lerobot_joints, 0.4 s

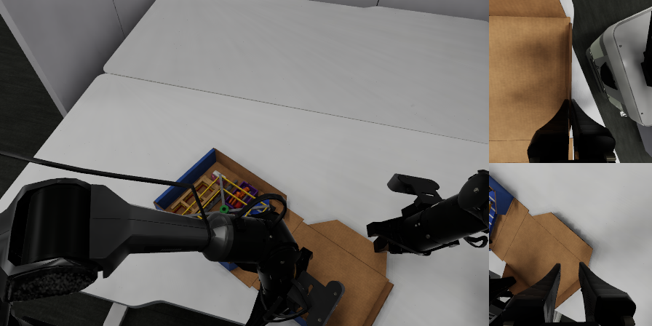R joints -2 101 -58 20 51 -26, 315 -249 89, 5 31 -95, 25 -93 -28, 27. L joints -61 124 -83 -11 47 58, 178 -91 36, -8 -18 -98, -91 41 0, 3. Camera 5 -61 689, 57 15 -81, 25 -97 0
{"right_j1.pos": -2.3, "right_j2.pos": 100.6, "right_j3.pos": -58.0, "right_j4.pos": 19.9, "right_j5.pos": 51.5, "right_j6.pos": -26.2, "right_grip.pos": 27, "left_j1.pos": -60.5, "left_j2.pos": 123.7, "left_j3.pos": -82.8, "left_j4.pos": -11.5, "left_j5.pos": 47.2, "left_j6.pos": 58.5, "left_grip.pos": 3}

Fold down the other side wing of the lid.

{"right_j1.pos": -3.2, "right_j2.pos": 103.7, "right_j3.pos": -57.1, "right_j4.pos": 29.4, "right_j5.pos": 55.7, "right_j6.pos": -46.2, "right_grip.pos": 28, "left_j1.pos": -58.3, "left_j2.pos": 116.1, "left_j3.pos": -68.2, "left_j4.pos": -14.3, "left_j5.pos": 43.5, "left_j6.pos": 76.0, "left_grip.pos": 0}
